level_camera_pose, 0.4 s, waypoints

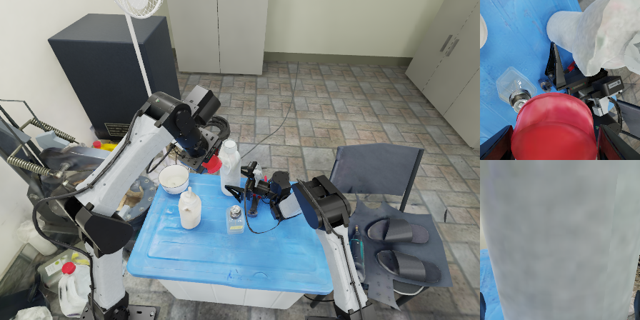R -10 709 583, -92 -3 40, 40 1 92, 97. L -78 499 471, 22 92 33, 52 -40 76, 55. Camera 791, 1 72 69, 100 -2 0
R498677396408497540540501592097 L480625368522592533552460576055

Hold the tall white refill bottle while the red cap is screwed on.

R493675399409495541541501591098 L480625368522592533552460576014
